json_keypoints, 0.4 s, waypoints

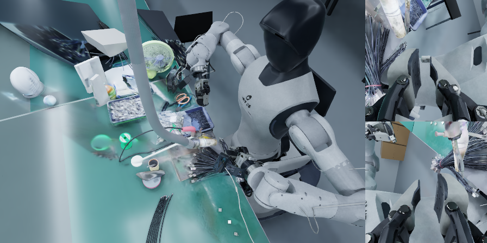R 280 -94 248, 20 91 -37, 32 -41 -85, 17. L 273 159 254, 5 -91 -40, -49 -37 79, 10. Camera 621 552 1121, -20 -55 -81, -94 34 0
{"right": {"points": [255.7, -202.8, 292.0, 274.3, -86.1, 264.0, 286.1, -101.5, 232.3]}, "left": {"points": [266.3, 268.6, 301.9, 265.0, 153.2, 265.6, 280.0, 164.4, 241.9]}}

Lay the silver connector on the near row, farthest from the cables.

{"right": {"points": [265.5, -216.5, 299.0, 305.6, -124.6, 230.5, 310.0, -151.5, 206.7]}, "left": {"points": [257.9, 341.0, 280.6, 269.4, 247.9, 205.1, 279.5, 260.7, 193.5]}}
